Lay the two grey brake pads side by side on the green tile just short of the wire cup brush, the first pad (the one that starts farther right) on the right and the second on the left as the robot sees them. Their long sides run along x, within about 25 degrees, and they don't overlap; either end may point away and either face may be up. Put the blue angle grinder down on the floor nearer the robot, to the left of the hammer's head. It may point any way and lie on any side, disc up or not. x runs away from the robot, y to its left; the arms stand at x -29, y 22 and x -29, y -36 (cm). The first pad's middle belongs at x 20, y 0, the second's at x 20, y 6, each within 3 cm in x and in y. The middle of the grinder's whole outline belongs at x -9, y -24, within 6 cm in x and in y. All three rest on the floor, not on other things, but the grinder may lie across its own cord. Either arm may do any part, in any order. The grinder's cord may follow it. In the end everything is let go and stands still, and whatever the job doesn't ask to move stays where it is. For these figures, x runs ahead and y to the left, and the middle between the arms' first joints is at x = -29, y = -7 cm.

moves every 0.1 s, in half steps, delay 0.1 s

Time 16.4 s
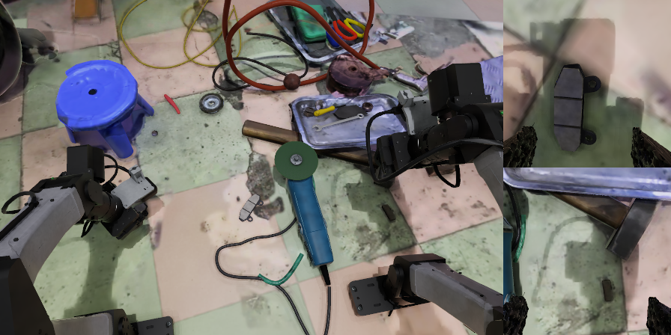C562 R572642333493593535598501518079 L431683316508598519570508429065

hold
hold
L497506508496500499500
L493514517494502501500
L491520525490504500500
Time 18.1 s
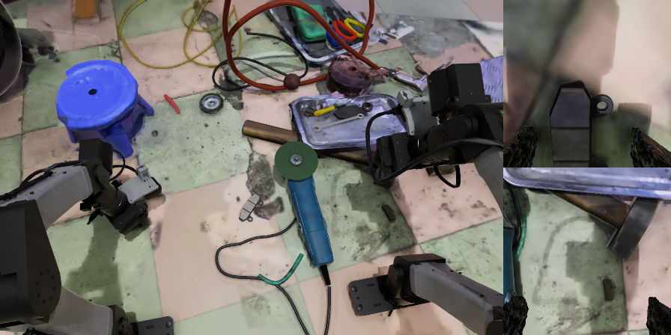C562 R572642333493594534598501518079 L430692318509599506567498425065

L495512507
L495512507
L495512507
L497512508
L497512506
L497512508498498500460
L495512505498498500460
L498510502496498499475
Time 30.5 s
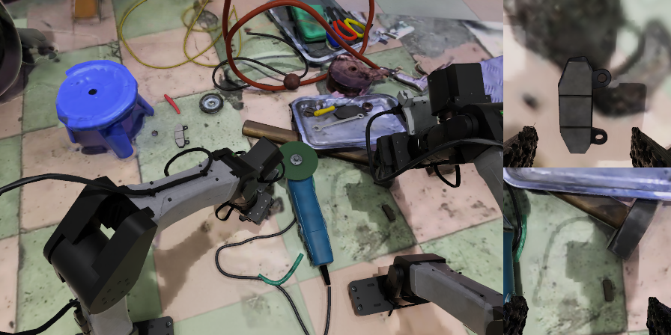C562 R572642333493593535598501518079 L500686321510599512583498445064

L501532504492500509500
L501534504493500507500
L501530504493500507500
L501524504495500505500
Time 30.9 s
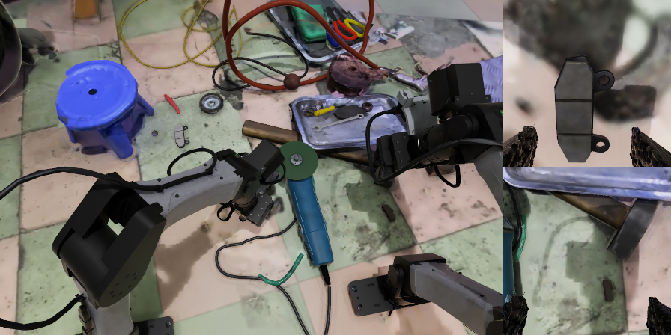C562 R572642333493593535598501518079 L500689321508599509583499445064

L501520506495500505500
L503516507
L503516507
L503516507
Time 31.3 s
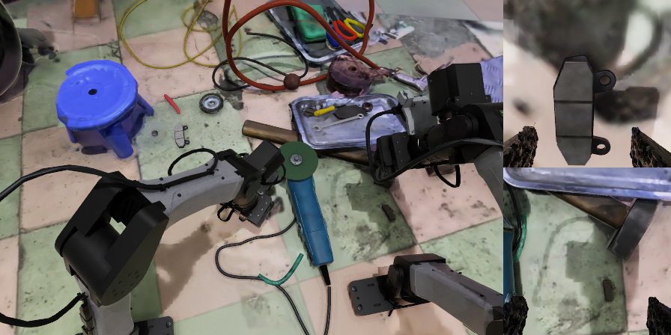C562 R572642333493593535598501518079 L500690321507599509583499445064

L500514502
L496508499
L496502499
L496502497
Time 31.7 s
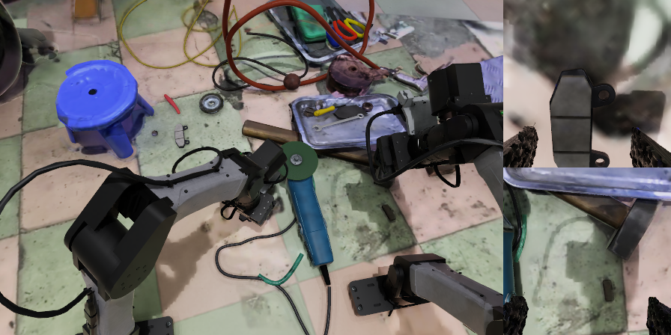C562 R572642333493593535598501518079 L501692322507599508583499445064

L496502499
L494502497
L494502497
L494502497
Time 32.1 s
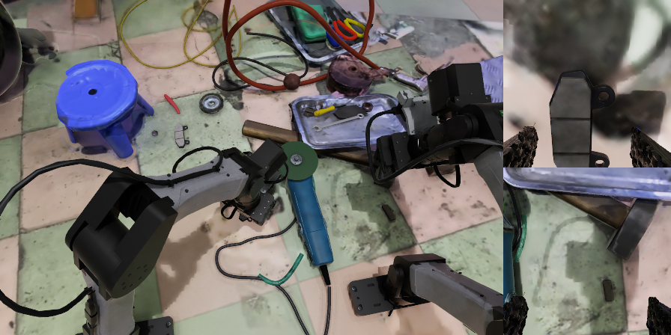C562 R572642333493593535598501518079 L501692322507599508583499445064

L494502497
L494502497
L496502497
L497502495
L496502497
L496502497
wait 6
L498502498500500500460
L498502498500500500460
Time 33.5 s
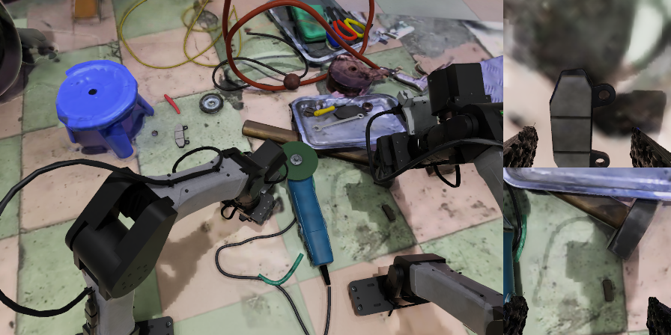C562 R572642333493593535598501518079 L501692322506600508583499445054

L498502498500500500475
L500502500500500500482
L500502500500500500482
L500502500500500500482
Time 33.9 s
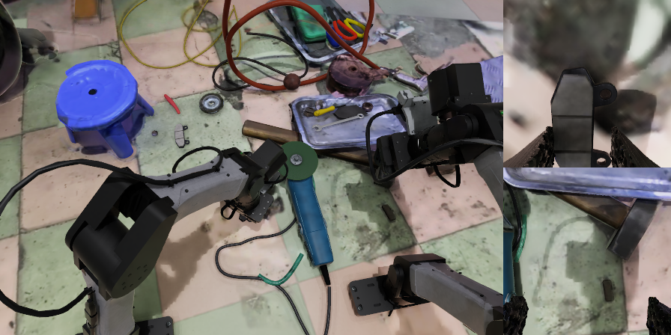C562 R572642333493593535598501518079 L501692322506600508583499445038

L500472500500496500490
L500444500500492500490
L486414524500478500490
L478388553505466497490
L475398583509460494490
L463426593509460494490
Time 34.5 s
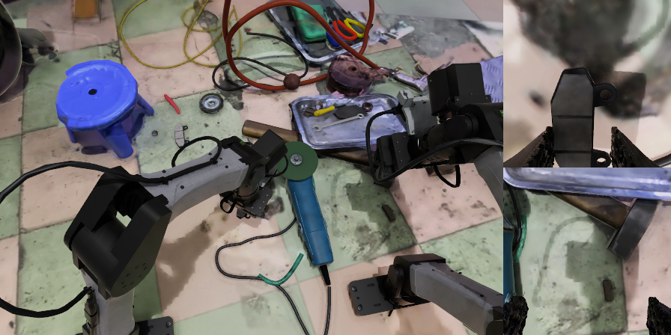C562 R572642333493593535598501518079 L499687322503600504586500450038

L456456588505462497490
L456478584502466498490
L460490586502468498490
L462488587504468499490
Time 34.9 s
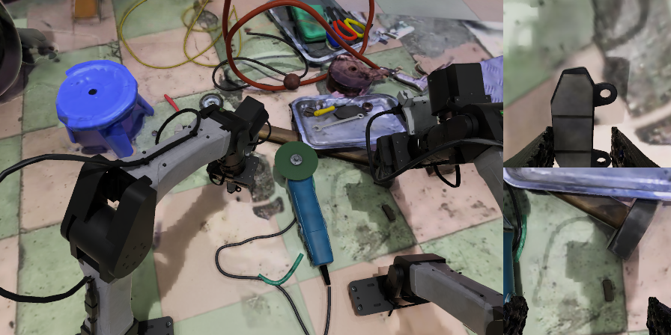C562 R572642333493593535598501518079 L493679336504600507595499468038

L463482591506468499490
L463478593507468497490
L461480593506468499490
L457484592506466499490
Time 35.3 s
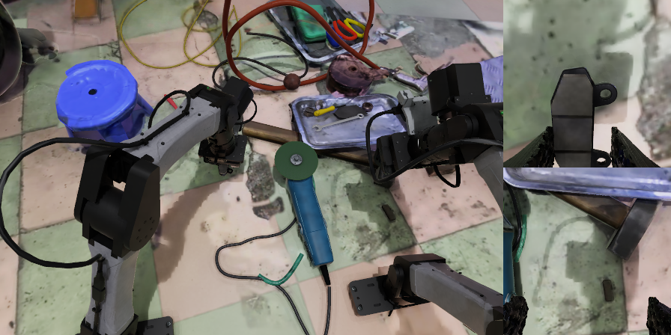C562 R572642333493593535598501518079 L486680351502600507599499485038

L455486589504466501490
L456486584504468501490
L455484581504468501490
L451486579504466503490
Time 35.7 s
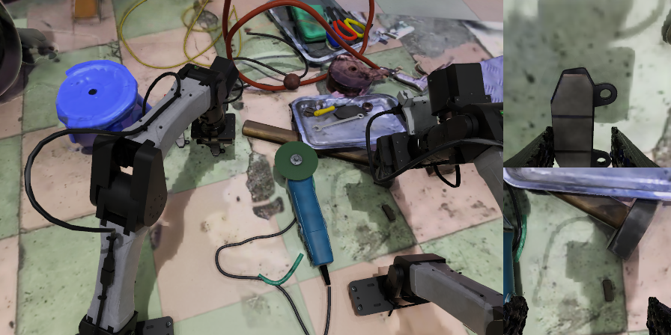C562 R572642333493593535598501518079 L480681365502600508600498501038

L458486564504472503490
L462500552504478503490
L465510536504486503490
L471514535506490503490
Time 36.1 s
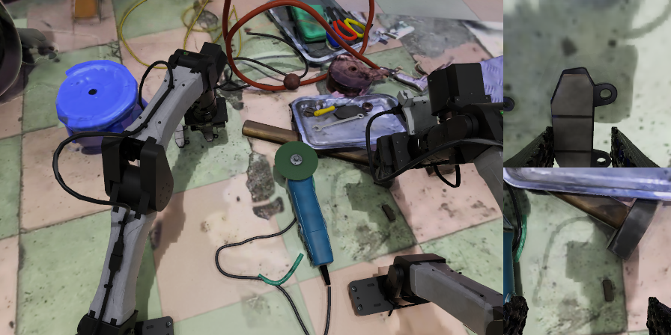C562 R572642333493593535598501518079 L474682375502600509599497513038

L478516531506492503490
L484514530508494503490
L488510524508496503490
L489506525508496501490
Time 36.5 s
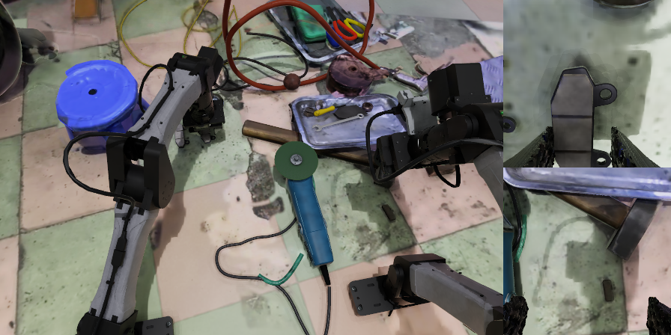C562 R572642333493593535598501518079 L472687377501600507599498515038

L489502526508496501490
L489506526508496501490
L491506525510496502490
L490504523508498501490
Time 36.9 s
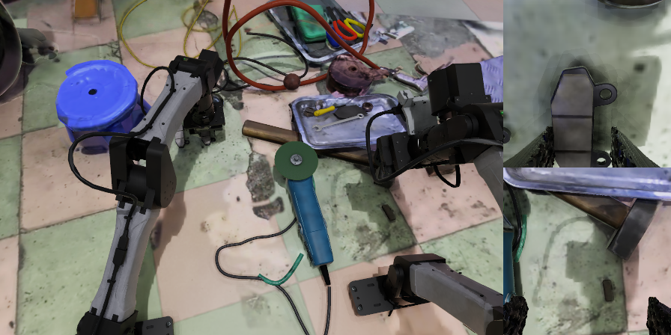C562 R572642333493593535598501518079 L472690377500600506599499515038

L492504523510498502490
L491500525510498502490
L491500525510496502490
L492498523510496502490
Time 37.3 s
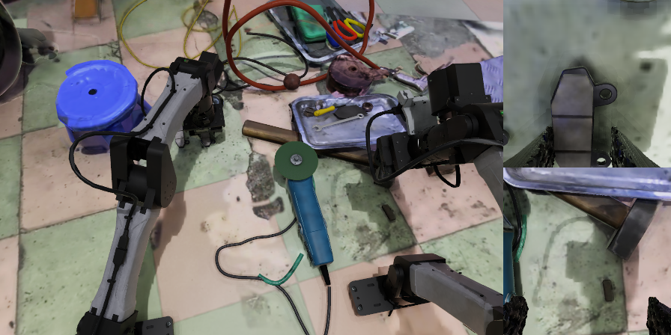C562 R572642333493593535598501518079 L472691377500600504599499515038

L491498525510498502490
L491498525510498502490
L491498525510498502490
L494496523510498502490
L494496521510498502490
L497494516508498501490
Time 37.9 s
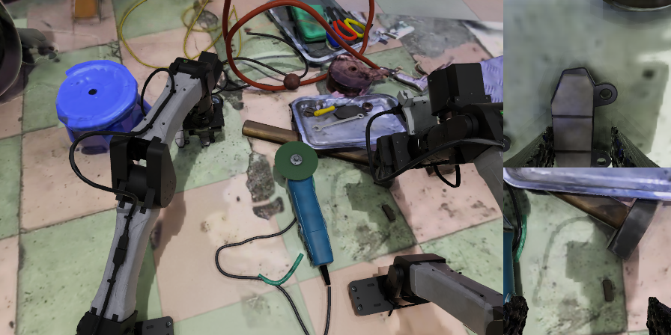C562 R572642333493593535598501518079 L471691378499600506599500516038

L498494510
L501496504
L502496500
L502496498
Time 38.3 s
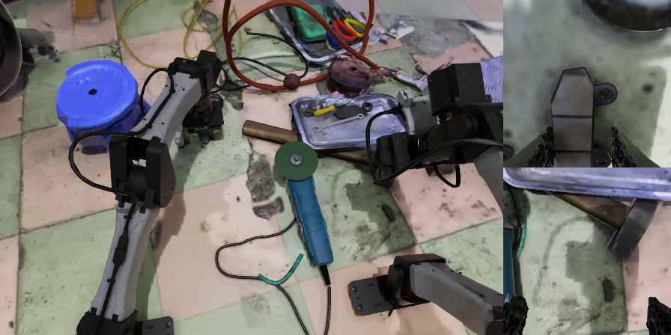C562 R572642333493593535598501518079 L470691380499600509599500517038

L502496498
L502496498
L502496498
L502496498
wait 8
L500498498500500498514
L500498500500500498514
L500496498500500498512
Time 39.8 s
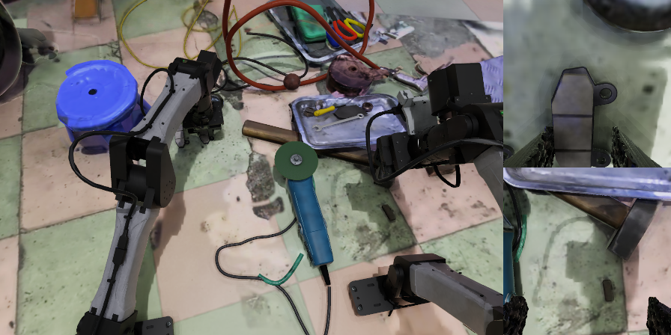C562 R572642333493593535598501518079 L470691380499600509599500517045

L502494500
L502494498
L502494498
L502464498502500498500
L503434496506500499500
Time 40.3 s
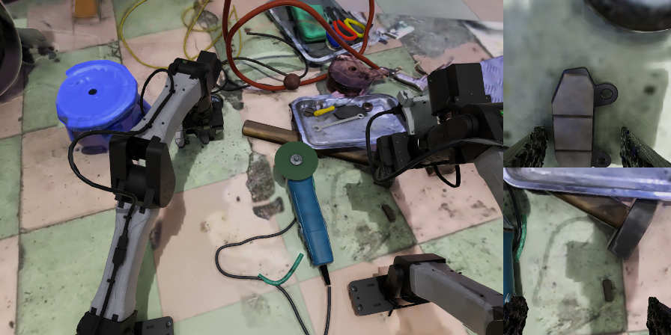C562 R572642333493593535598501518079 L470692380499600509599500517051

L497392485510500500500
L489354472512500500500
L466352439514500502500
L447380411511500504500
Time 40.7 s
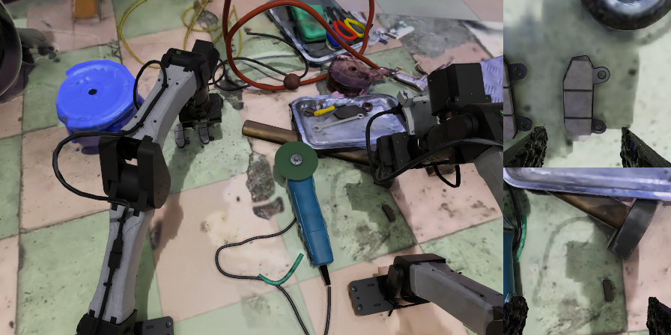C562 R572642333493593535598501518079 L470678378500599514599498517051

L441426408509500506500
L444448441517500505500
L448464462519502506500
L463478481515504505500
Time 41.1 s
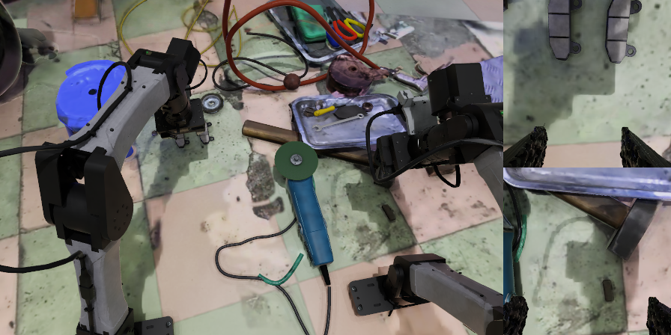C562 R572642333493593535598501518079 L462665360499599515598498518051

L463472479515504505500
L460466473517504505500
L450462450515504507500
L461462471515504507500
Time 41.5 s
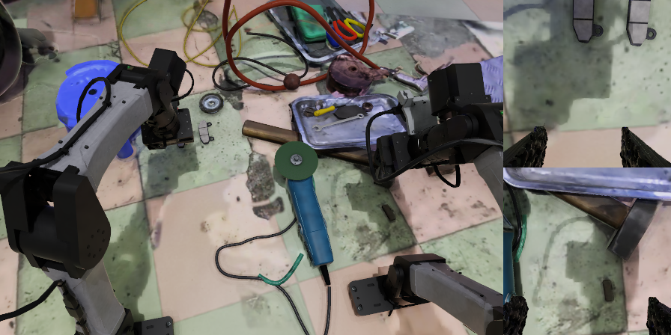C562 R572642333493593535598501518079 L458663354499598519598498518051

L462462473515504505500
L462470473513504506500
L458478460509504506500
L461472467511504506500
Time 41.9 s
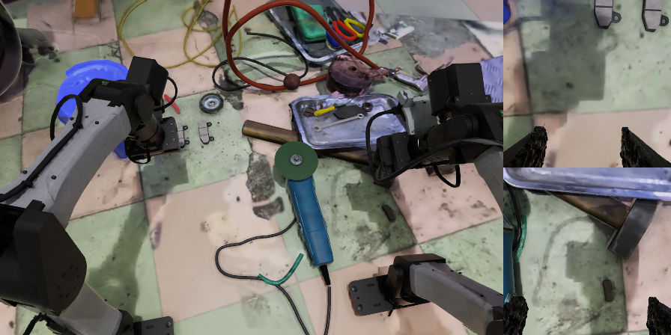C562 R572642333493593535598501518079 L452657344498597524598497519051

L472476485509506506500
L477482490507506505500
L479488492505506507500
L478492486505504507500
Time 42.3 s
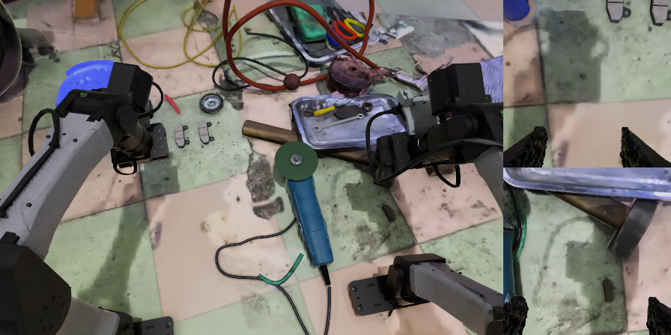C562 R572642333493593535598501518079 L448653340498596527598497518051

L479488490505504505500
L481486493507504505500
L483488495505504505500
L483490493505504505500
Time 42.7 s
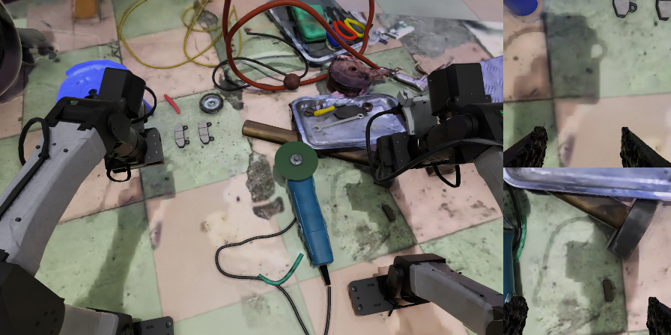C562 R572642333493593535598501518079 L446652337498596529598497518051

L483490495505504505500
L486492499503504505500
L489492504503504505500
L493496507503504505500
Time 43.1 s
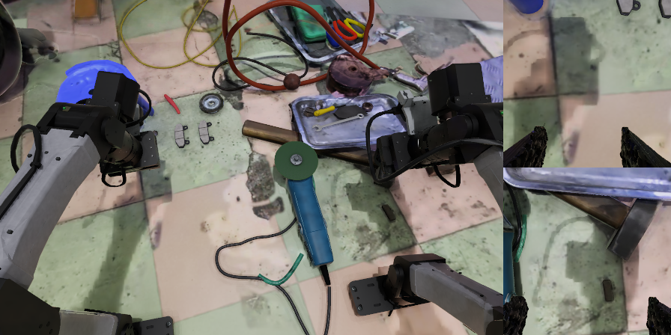C562 R572642333493593535598501518079 L445651335497595530598497518051

L493496507503504505500
L493496507503502505500
L493496507503502505500
L493496507
L493496507
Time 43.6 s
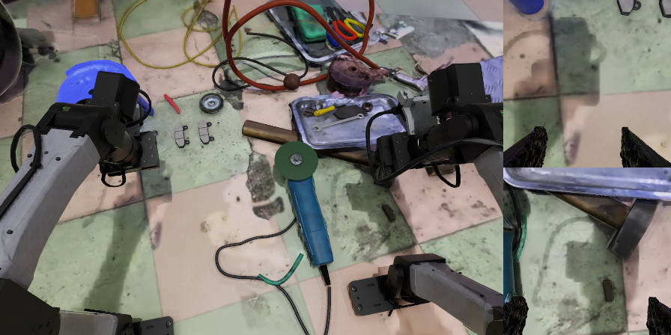C562 R572642333493593535598501518079 L445651335497595530598498517051

L495496505
L497496504
hold
hold
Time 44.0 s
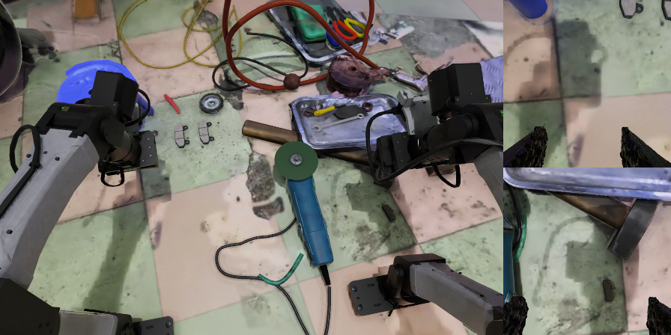C562 R572642333493593535598501518079 L444651335496595531599499517051

hold
hold
hold
hold
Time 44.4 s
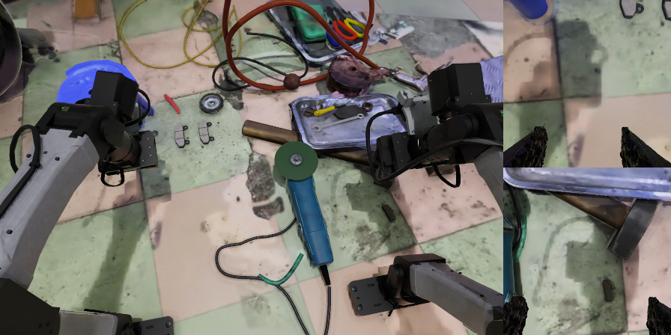C562 R572642333493593535598501518079 L444651336496595531599499517051

hold
hold
hold
hold
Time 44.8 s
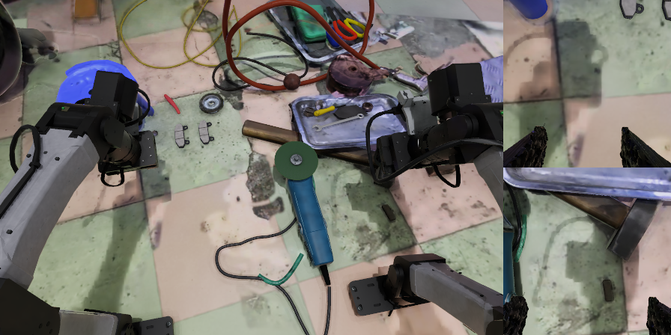C562 R572642333493593535598501518079 L444651336496595531599499517051

hold
hold
hold
hold
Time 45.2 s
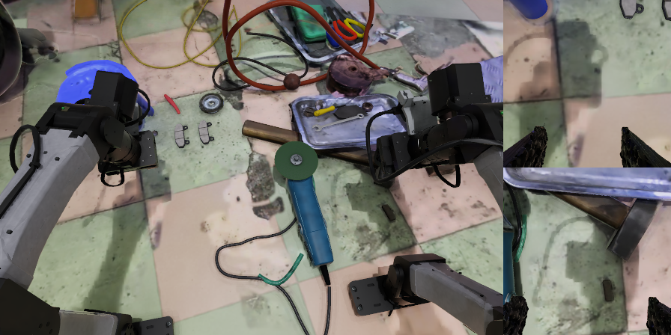C562 R572642333493593535598501518079 L444651336496595531599499517051

done
